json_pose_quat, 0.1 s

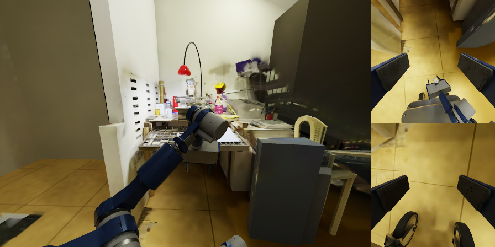R 463 -27 -495, 36 23 -90, 8 -97 -22, 86. L 579 -50 -74, 49 -8 -87, -16 -99 0, 86. Base. Head 0 13. Camera 97 -2 244, 97 0 -23, 0 -100 -1
{"right": {"position": [0.463, -0.027, -0.495], "rotation": [0.115, -0.975, -0.022, -0.187], "gripper": 0.086}, "left": {"position": [0.579, -0.050, -0.074], "rotation": [0.019, 0.963, -0.078, 0.256], "gripper": 0.086}, "base": [0.000, 0.000, 0.000], "head": [0.000, 0.234]}

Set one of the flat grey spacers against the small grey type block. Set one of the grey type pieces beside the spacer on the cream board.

{"right": {"position": [0.436, 0.014, -0.457], "rotation": [0.079, -0.979, -0.027, -0.185]}}
